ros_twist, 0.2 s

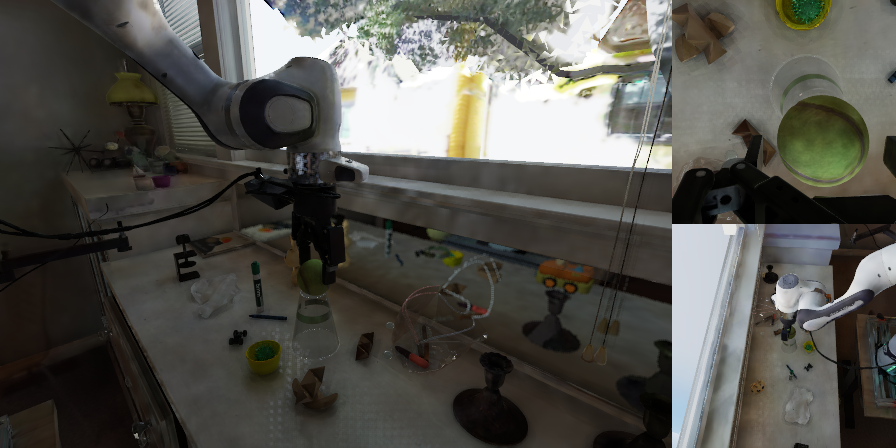R 533 -14 145, 0 0 -100, 18 98 0, 88. Camera 208 -444 396, 63 72 -28, 75 -66 -2

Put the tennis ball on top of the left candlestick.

twist: {linear: {x: 0.000, y: 0.001, z: -0.024}, angular: {x: 0.00, y: 0.00, z: 0.00}}
gripper: {position: 0.088}
